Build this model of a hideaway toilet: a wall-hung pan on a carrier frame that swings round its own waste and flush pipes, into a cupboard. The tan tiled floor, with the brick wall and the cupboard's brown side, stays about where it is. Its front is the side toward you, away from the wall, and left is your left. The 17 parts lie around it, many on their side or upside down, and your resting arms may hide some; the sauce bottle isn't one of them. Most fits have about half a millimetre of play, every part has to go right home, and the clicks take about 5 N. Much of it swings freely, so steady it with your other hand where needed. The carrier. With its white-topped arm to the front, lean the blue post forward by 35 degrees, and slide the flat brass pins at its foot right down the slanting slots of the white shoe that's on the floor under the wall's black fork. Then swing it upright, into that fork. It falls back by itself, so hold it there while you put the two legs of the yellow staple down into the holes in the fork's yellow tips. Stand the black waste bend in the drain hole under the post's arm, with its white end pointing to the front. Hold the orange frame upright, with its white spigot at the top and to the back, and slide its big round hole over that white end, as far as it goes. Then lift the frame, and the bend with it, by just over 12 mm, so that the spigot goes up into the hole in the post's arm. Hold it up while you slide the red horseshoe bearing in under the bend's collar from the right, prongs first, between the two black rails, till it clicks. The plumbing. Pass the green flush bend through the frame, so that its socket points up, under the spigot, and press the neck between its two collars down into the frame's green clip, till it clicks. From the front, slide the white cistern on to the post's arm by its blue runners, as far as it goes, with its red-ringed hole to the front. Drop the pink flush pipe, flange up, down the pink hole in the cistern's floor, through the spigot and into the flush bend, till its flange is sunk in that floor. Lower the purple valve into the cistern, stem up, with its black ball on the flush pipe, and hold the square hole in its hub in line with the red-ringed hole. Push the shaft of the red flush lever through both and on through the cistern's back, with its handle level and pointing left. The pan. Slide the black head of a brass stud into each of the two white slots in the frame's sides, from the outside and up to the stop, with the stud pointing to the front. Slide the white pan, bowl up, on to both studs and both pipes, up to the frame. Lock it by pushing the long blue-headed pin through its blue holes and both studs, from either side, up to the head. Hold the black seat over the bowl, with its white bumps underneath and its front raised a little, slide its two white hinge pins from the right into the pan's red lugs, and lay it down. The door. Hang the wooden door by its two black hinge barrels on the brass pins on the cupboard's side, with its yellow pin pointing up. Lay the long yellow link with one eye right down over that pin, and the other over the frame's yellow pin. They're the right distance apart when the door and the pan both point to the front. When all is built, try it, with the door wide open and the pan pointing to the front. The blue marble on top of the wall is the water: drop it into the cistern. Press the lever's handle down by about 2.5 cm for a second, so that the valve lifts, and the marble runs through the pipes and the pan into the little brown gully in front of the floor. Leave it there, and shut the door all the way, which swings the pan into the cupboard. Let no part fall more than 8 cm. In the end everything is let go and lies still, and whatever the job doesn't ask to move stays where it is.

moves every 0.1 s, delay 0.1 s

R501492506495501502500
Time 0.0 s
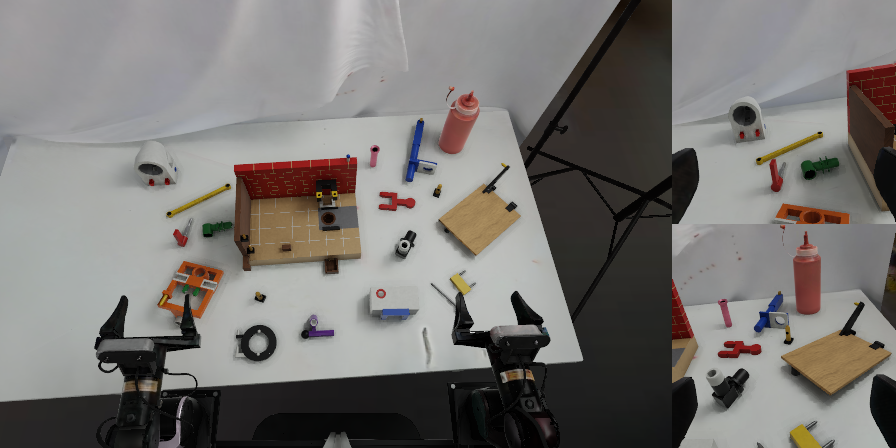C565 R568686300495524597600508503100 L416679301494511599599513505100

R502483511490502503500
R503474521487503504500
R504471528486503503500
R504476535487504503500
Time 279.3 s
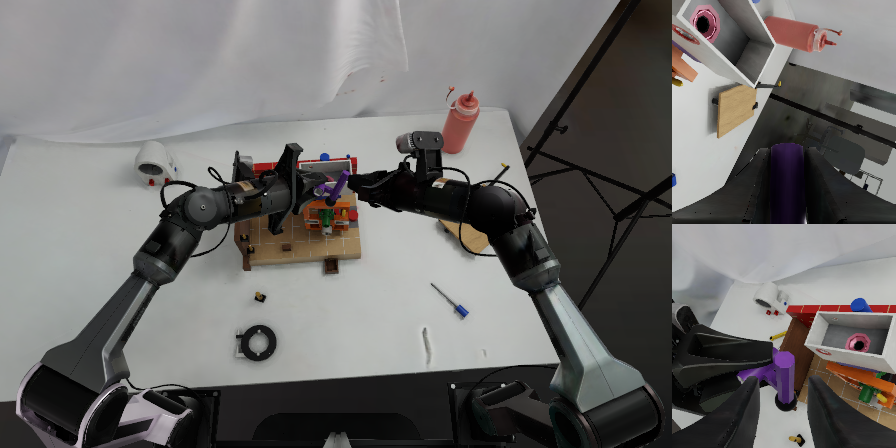C565 R507643337427547549567561542028 L492653342573549548526415546017

R491506509
R491506509
R492505507
R493503506
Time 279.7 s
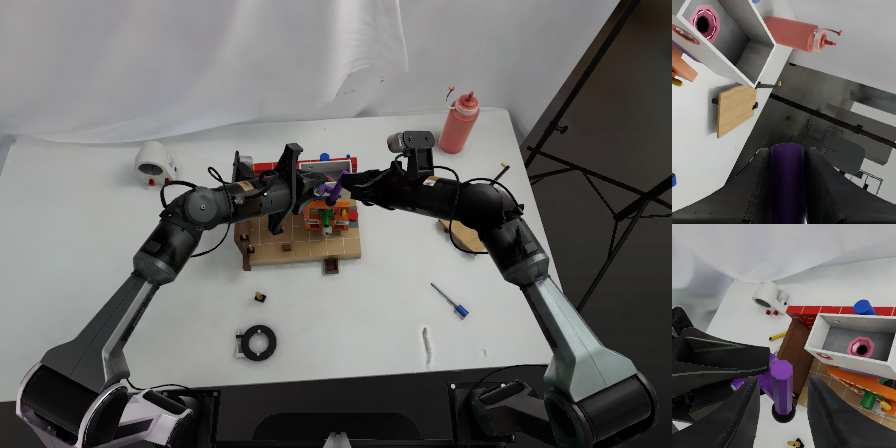C565 R504646339426547548567560543028 L492653342573549548526415546017

R493502506
R493502506
R493501506
R495499505
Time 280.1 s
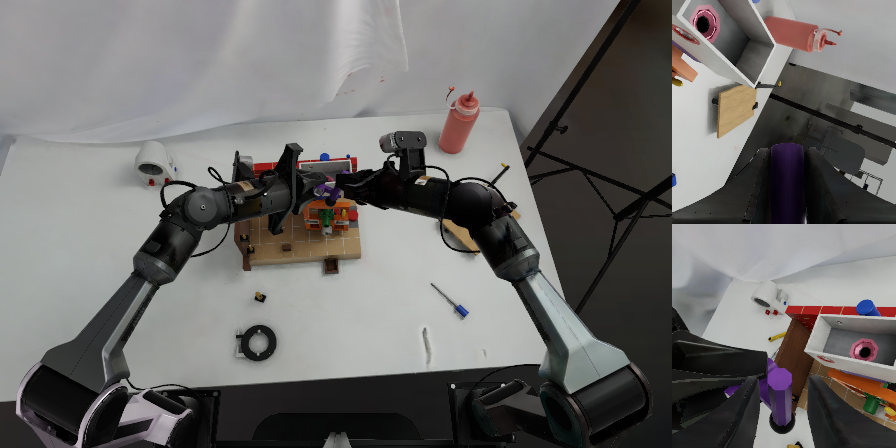C565 R502648340426548548567560543028 L492653342573549548526415546017

R497497504
R499496503
R499495502501500500473
R499495502501500500473
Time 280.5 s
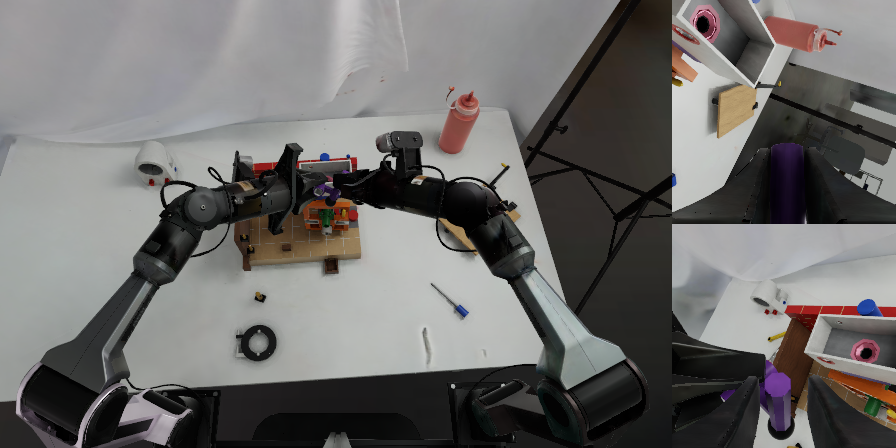C565 R501648341426548548567560543020 L492653342573549548526415546017

R500497502500500500487
R501498501500501500488
R500499501500501501488
hold
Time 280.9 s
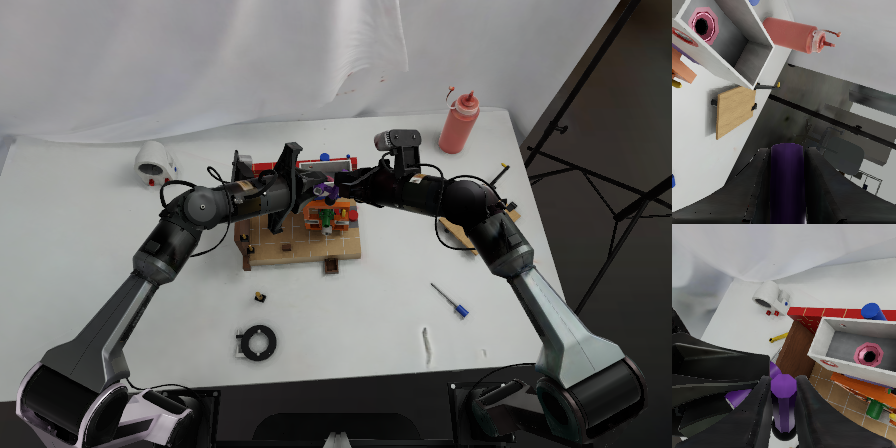C565 R500648341426548548567560544013 L492653343573549548526415546017

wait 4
L500501499499501500517
L500501499499501500517
L501501499499501500513
R500501498
R500502497
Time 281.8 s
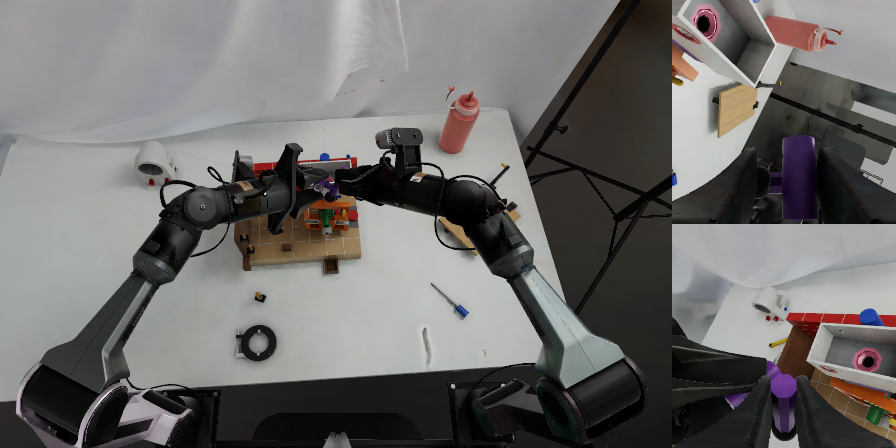C565 R501647342426546549567561543013 L492653342573549548527415546033

R500502497
R500502497
R500501498
R500501498
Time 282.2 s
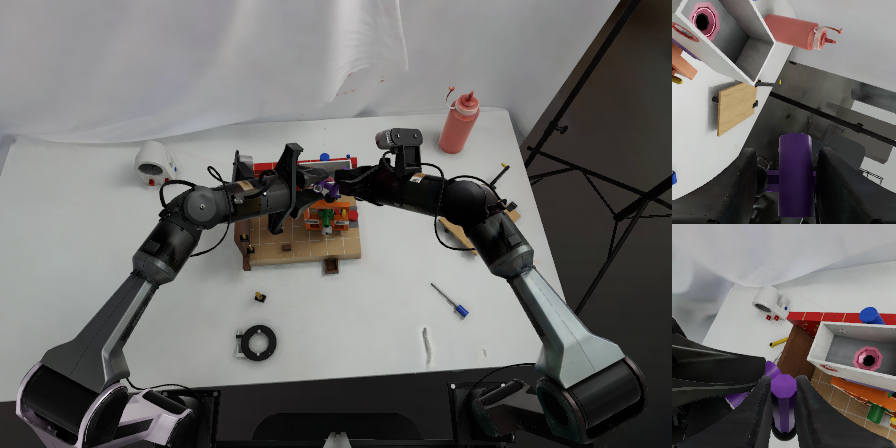C565 R500647342426547549567561543013 L492653342573549547527415546033

L493497497
L488494493
L486492491
L490492492
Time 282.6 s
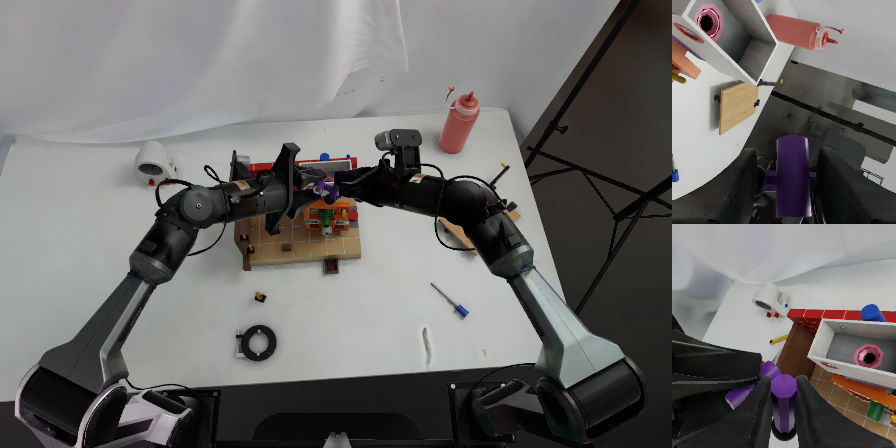C565 R500648342426547548567561543013 L491652342573549547527416547033

L491495492
L491497493
L490497493
L490497493
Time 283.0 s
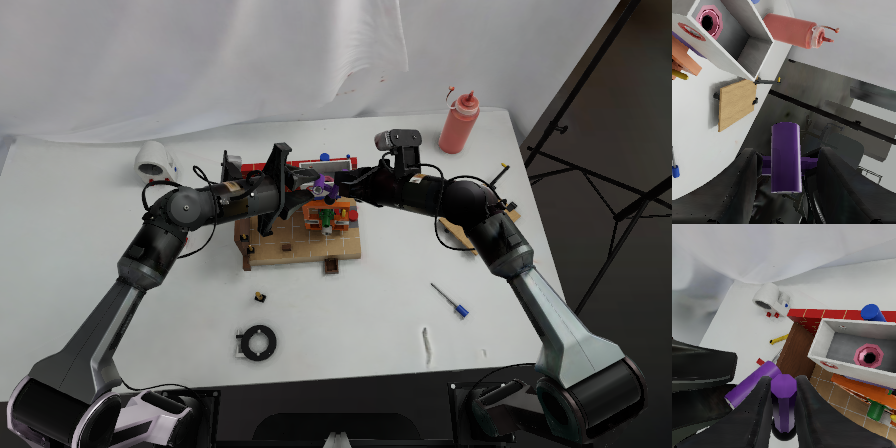C565 R500648342426547548567561543013 L488650340574549547526415546033

L491497492
L491497492
L492497493
L494499495
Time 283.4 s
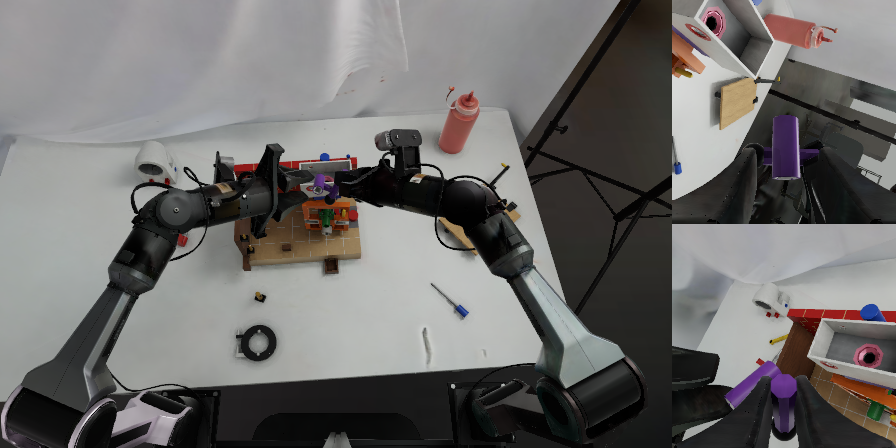C565 R500648342426547548567561543013 L486648338574549547526415546033

L496500496
L497501497
L498501497
L498501497
L497501497
L498501498
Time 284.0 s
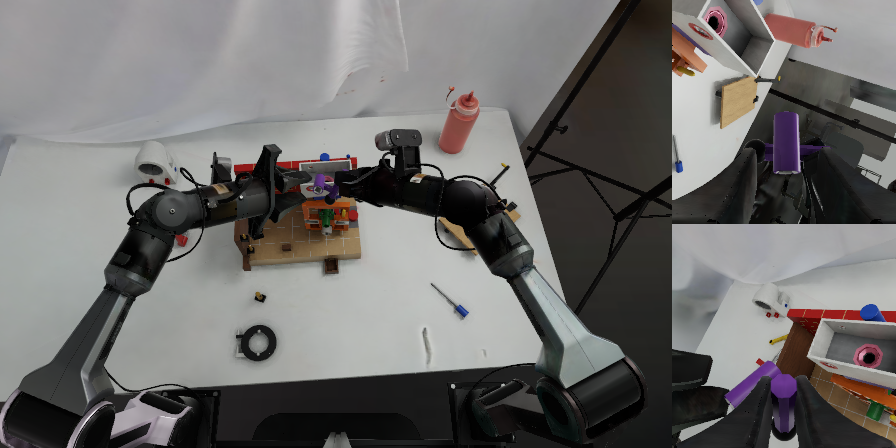C565 R500648342426547548567561543013 L485648338574549547526415546033

L499501499
hold
hold
L492507506501497503500
L486513512501495506500
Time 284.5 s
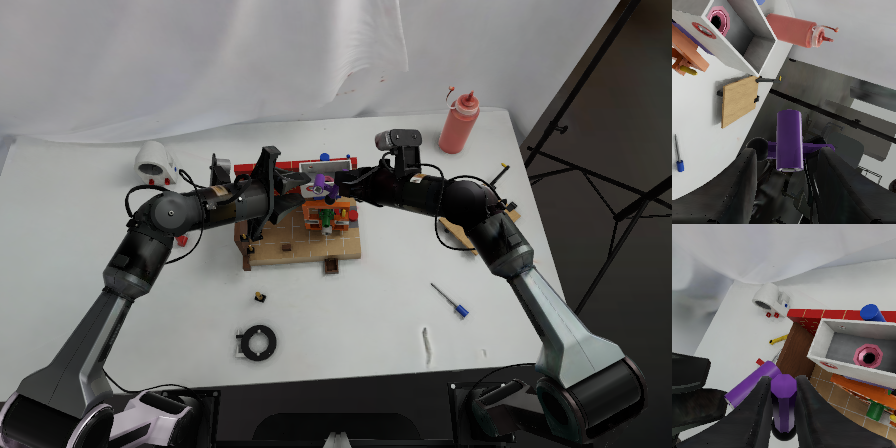C565 R500648342426547548567561543013 L485648337573549547527416546033

L477519519502492509500
L472522524503490511500
L475520522502491510500
R498501505504498496490 L474520522503491510500
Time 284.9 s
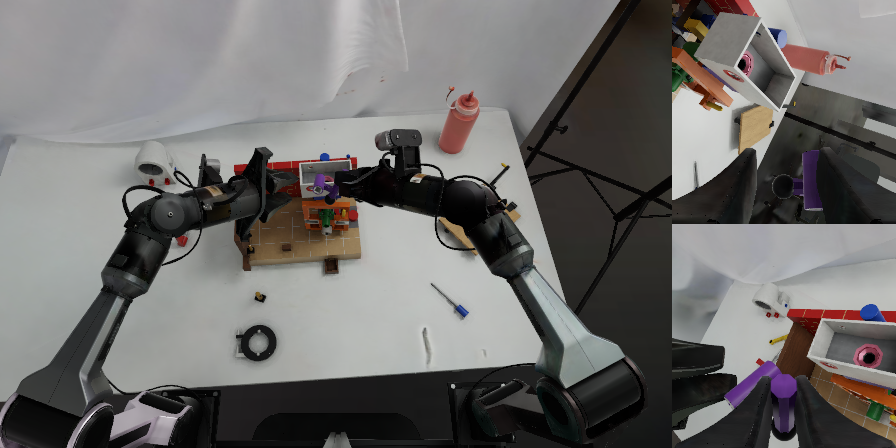C565 R500648342426547548567561543013 L478653341565555553532417546033

R496501510507496493490 L471523523503491511500
R494502513509495491490 L470524524502491512500
R493504516511495490490 L467525524503491513500
R492505518511495489490 L465524523503490513500
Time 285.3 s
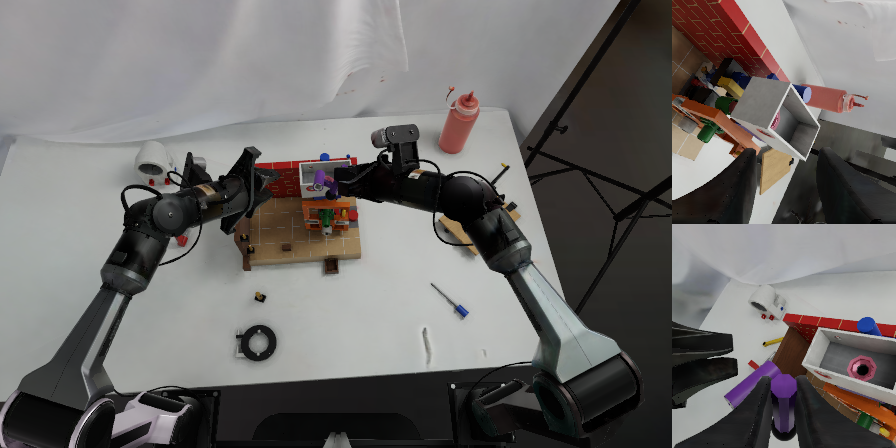C565 R500648344427548549568554549013 L468660347552561560539421547033

R492504518511495489490 L466522522503491512500
R492503519512495489490 L465521521503491513500
R491502520513495489490 L463521520504492513500
R491502519513495490490 L465520519504492513500
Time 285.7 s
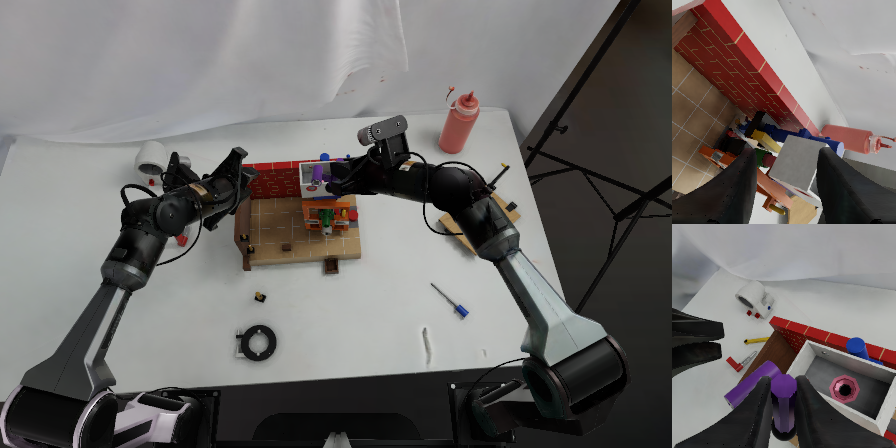C565 R499649349430550550570540559013 L457666352538565566546425548033

R491502519513495490490 L463519518504493514500
R491503520513495489490 L461518518504493514500
R491502519512496490490 L463516516504494513500
R491503519513496490490 L463516515504495514500
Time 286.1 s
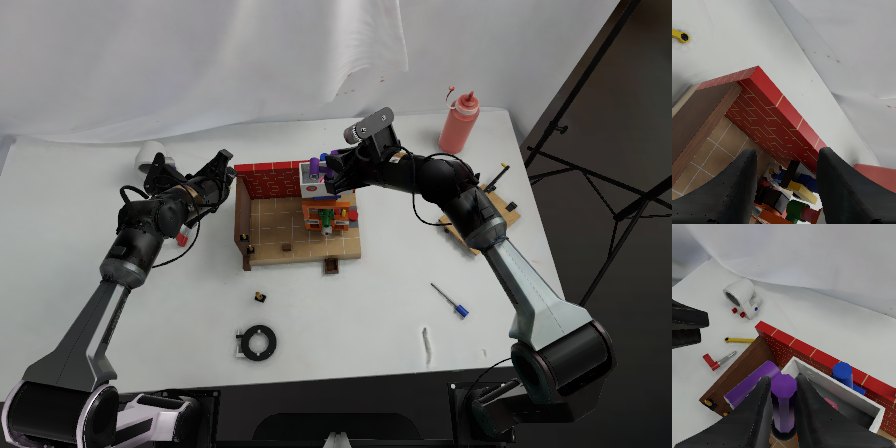C565 R497650354432552552570524568013 L444672357522567571554431549033

R490503519513495489490 L461516515504495515500
R491502518512495490490 L465514514504496514500
R492509514510497493490 L464514513504497515500
R494516511507498495490 L462514512505498516500
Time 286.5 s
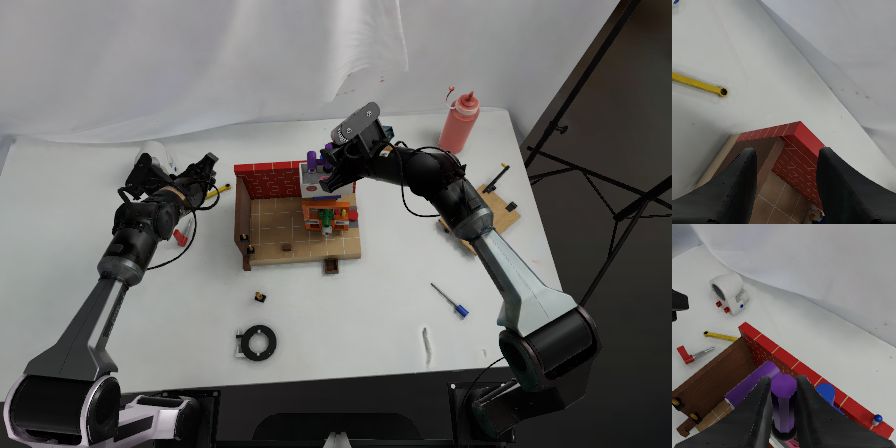C565 R495652358434552554567508574013 L431676360508567574563439549033

R494517509505499497490 L468511510504498514500
R495514506502499498490 L467512510504499515500
R495508504 L464513510504501517500
R495504503 L472511508503501513500
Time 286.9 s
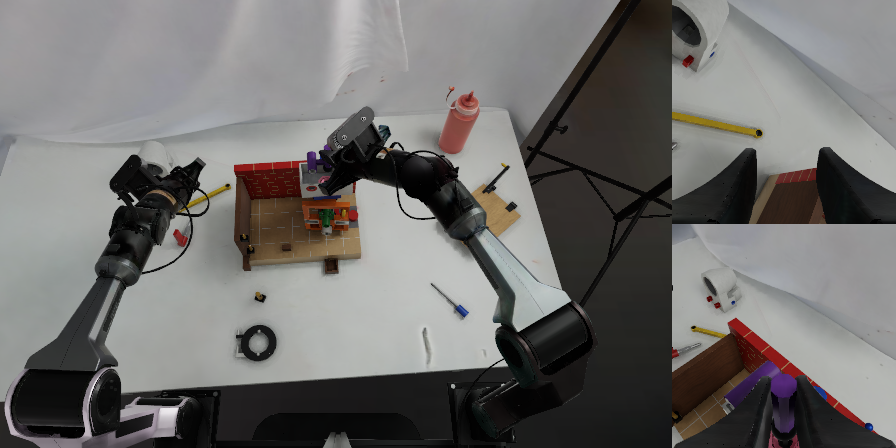C565 R494656360435552555566502575013 L418680362493564576573451547033

R496504503 L472512507503503515500
R496504503 L470514506502505517500
R496504503 L469519505502508519500
R496503502 L470522503501510520500
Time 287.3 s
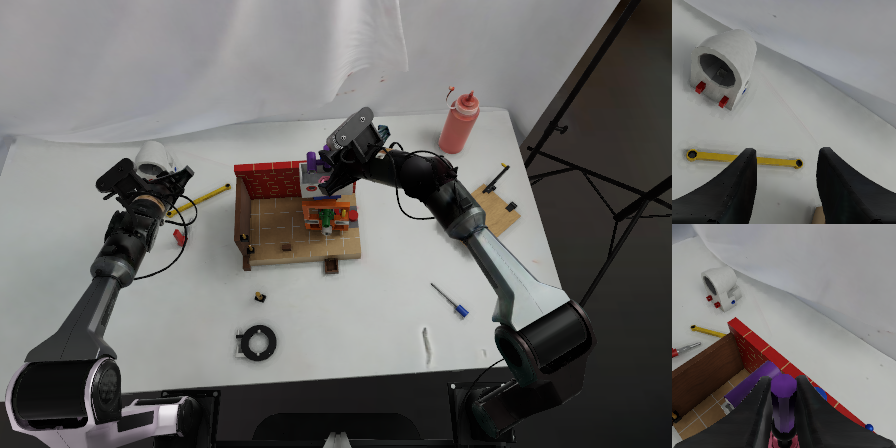C565 R494656361435552555566502575013 L408683363486561578582463544033

R498501501 L477524500499513519500
L482526497498515517500
L487530493496516515500
L491532490494518514500
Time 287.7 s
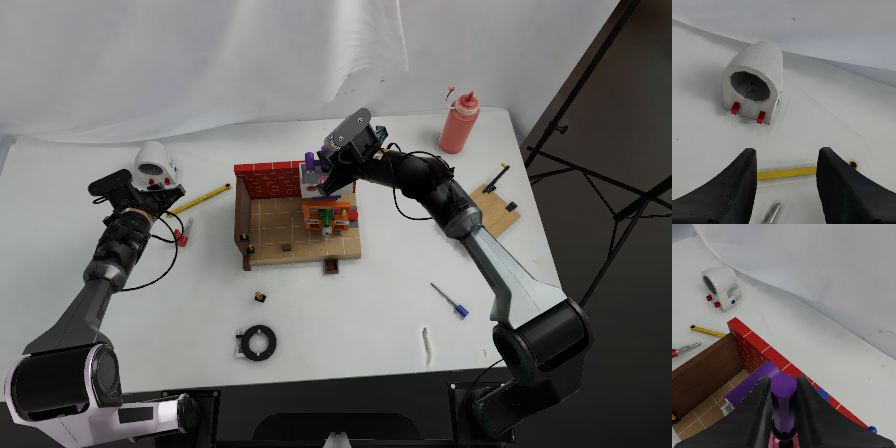C565 R493657361435552556566502575013 L399691361483559579593482533033

L497535486492520512500
L501537483490520509500
L505539479489520505500
L507538477489518503500
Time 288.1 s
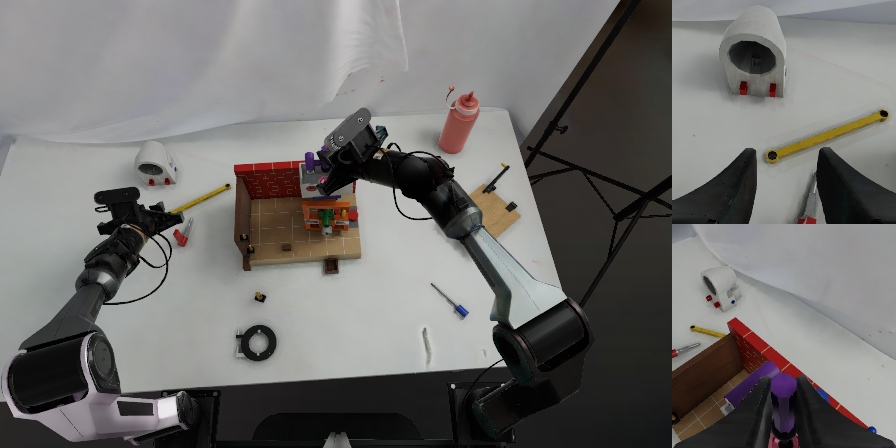C565 R493657361435552556566502575013 L397701356491564576599499513033

L508530481491513501500
L508525483492510499500
L507521485493508498500
L506520486493507498500
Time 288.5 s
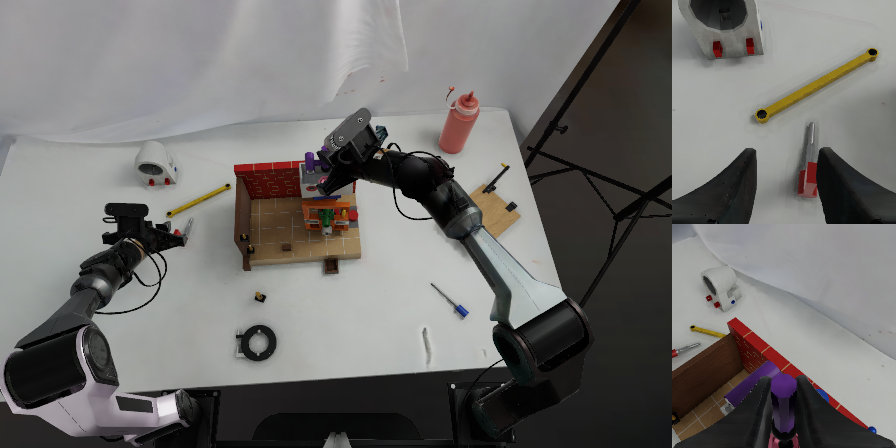C565 R493657361435552556566502575013 L398709350500571571600503497033

L506518488494506498500
L505515490495505498500
L504514492496504498500
L504513494496503498500
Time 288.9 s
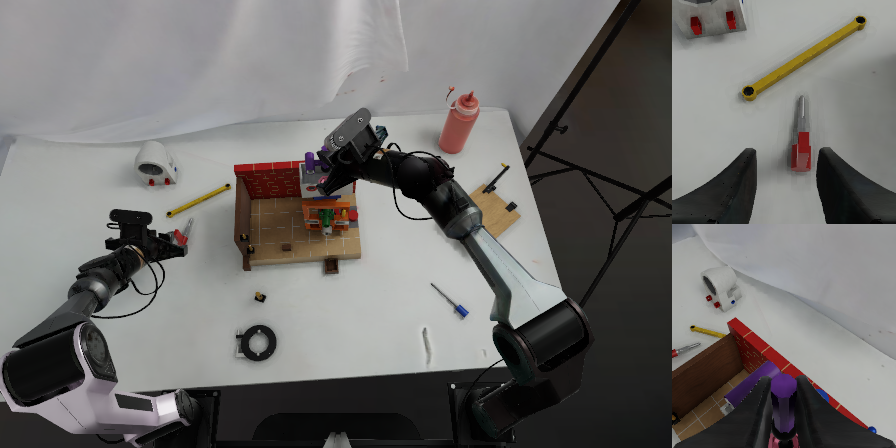C565 R493657361435552556566502575013 L399713346505574567599502490033

L505513495496503498500
L505513495496503498500
L505514494497503498500
L504511495497502498500
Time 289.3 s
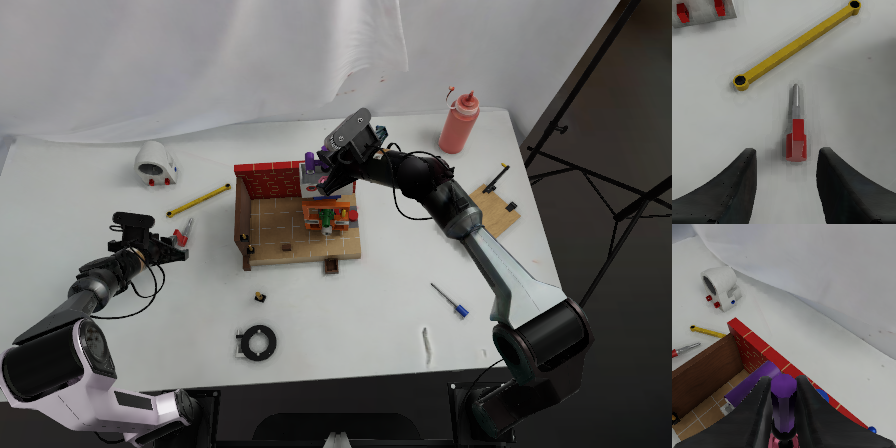C565 R493657361435552556566502575013 L400716344507576565599502487033

L503508497
L502505499
L502505499
L502505500
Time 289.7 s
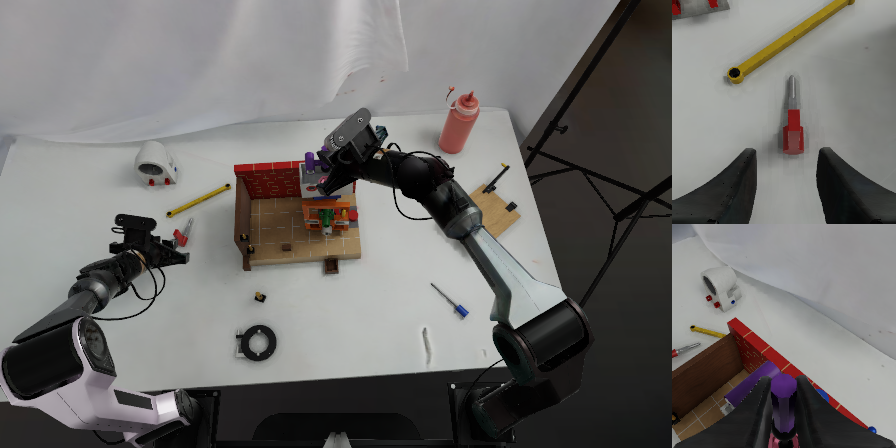C565 R493657361435552556566502575013 L400717344508577564599502485033

L503505500
L502503500
hold
hold
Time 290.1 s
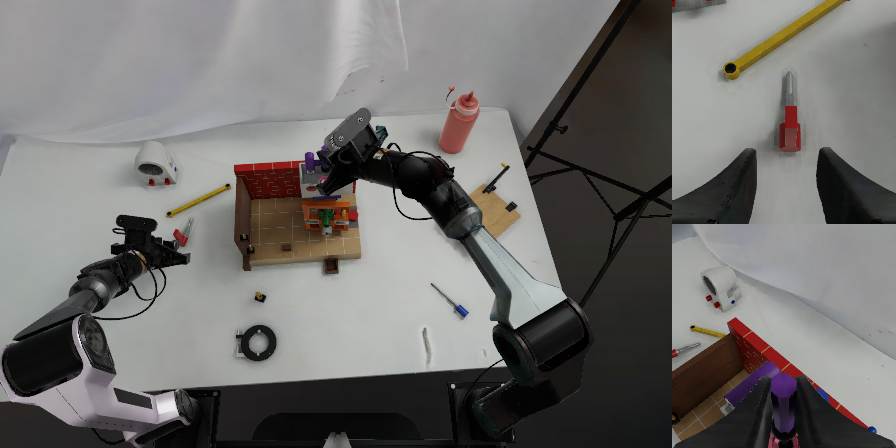C565 R493657361435552556566502575013 L401718343509577563599500486033

hold
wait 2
R500501500502500501490
R499501499503501501490
R500508499
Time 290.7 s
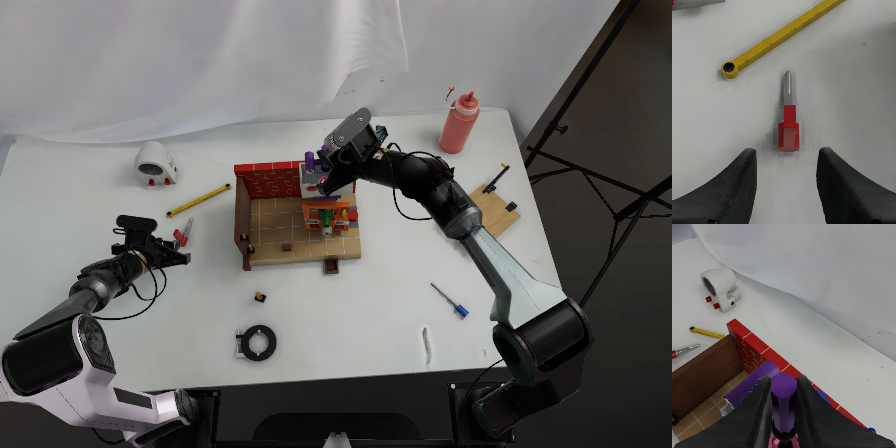C565 R493657361435551556566501575013 L401718343509577563599499486033

R500512498
R500514498
R500514498
R500514498
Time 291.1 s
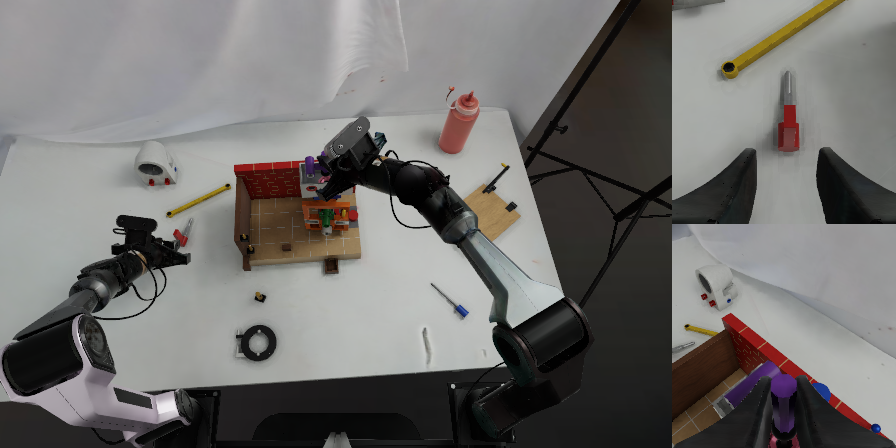C565 R493662361435550557567501575013 L401718343509577563599499486033

R500513498
R500511498
R500507498
R500507499
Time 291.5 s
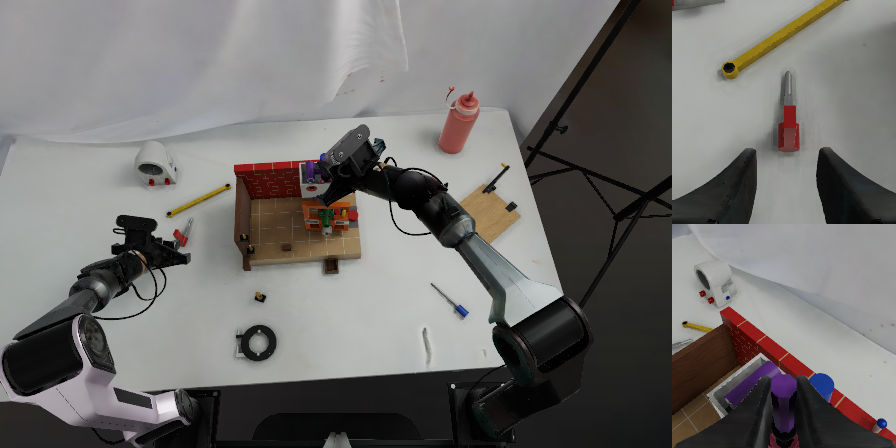C565 R493665361435549558567501575013 L401718343509577563599500486033

R500509499
R500511499
R500513499
R500511499
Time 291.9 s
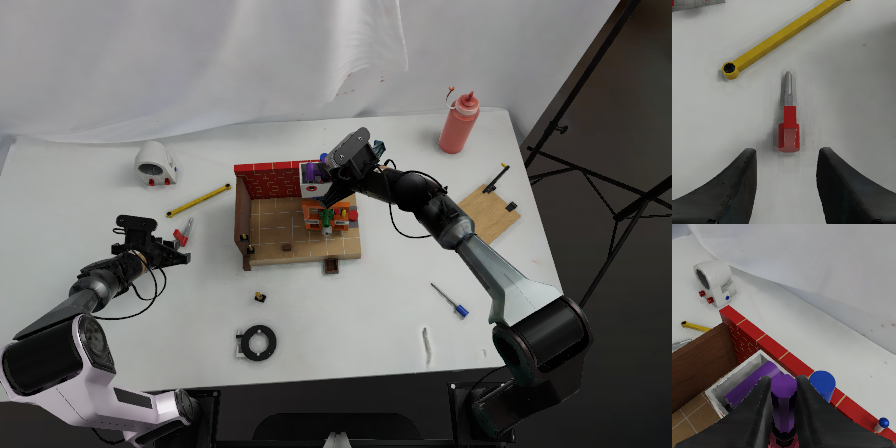C565 R493667361435549558567500575013 L401718343509577563599500486033

R500509499
R500507499
R500506499
R500506499
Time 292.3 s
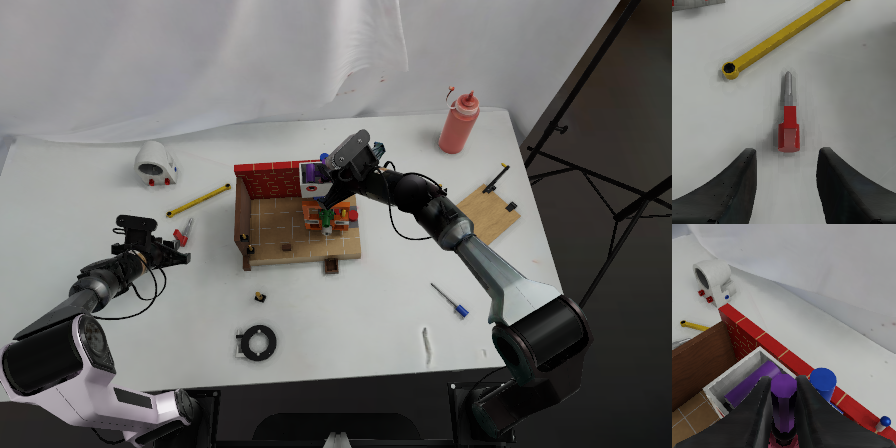C565 R493668361435548558567500575013 L401718343509577563599500486033

R500505499
R500504499
hold
hold
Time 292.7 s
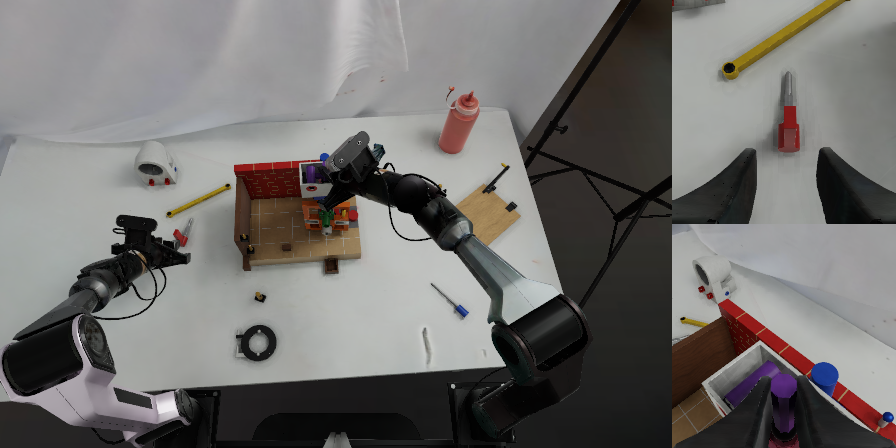C565 R493669361435549558566500575013 L401718343509577563599500486033

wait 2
R501501501
R502502502499500499490
R501502501
hold
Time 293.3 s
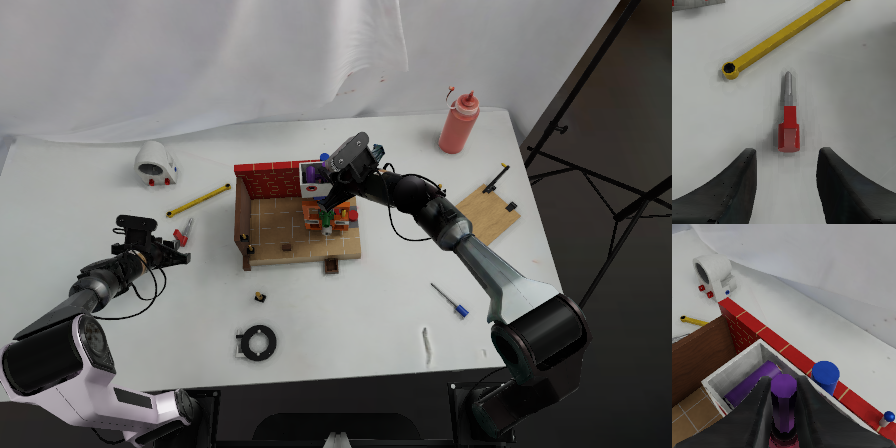C565 R493670361435550557566500575013 L401718343509577563599500486033

hold
hold
L502507506
L504512511500501500500
